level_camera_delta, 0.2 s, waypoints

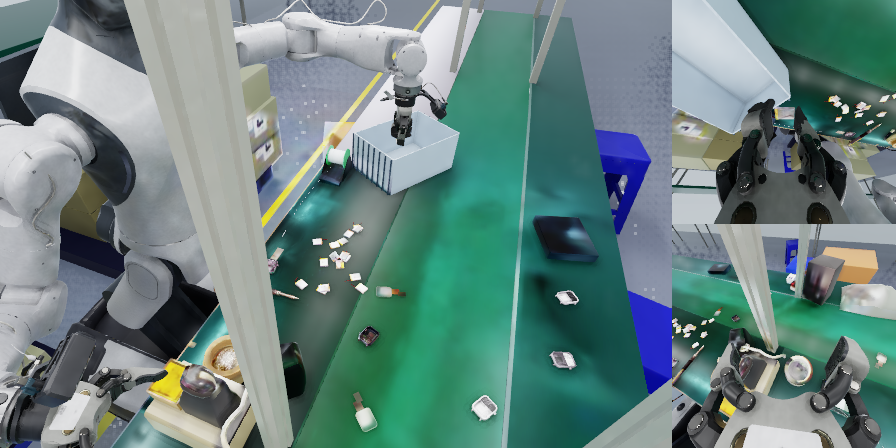R -228 513 190, 96 27 2, 1 2 -100, 121. L 196 595 1036, 1 100 -1, -6 -1 -100, 25. Camera 803, 0 67 74, 100 0 0

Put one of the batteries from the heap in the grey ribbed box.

L527485558501487499475
